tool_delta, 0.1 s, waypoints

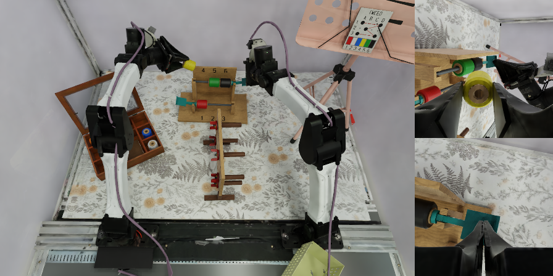R 171 739 703, -17 58 80, 98 0 21, 0. L -90 665 716, 71 39 59, 47 -88 2, 37. Camera 896, 1 87 50, 100 -1 0

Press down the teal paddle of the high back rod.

R471496514499495499500 L500501500501500499484
